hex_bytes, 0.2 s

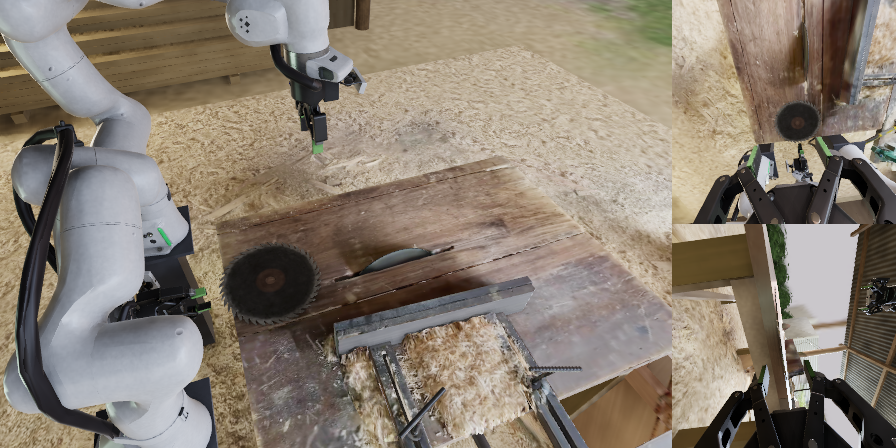R -344 893 585, 94 0 33, 0 -100 0, 60. L -56 524 764, 0 100 0, 34 0 -94, 88. Camera 899, 0 72 69, 100 0 0

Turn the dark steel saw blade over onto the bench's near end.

done
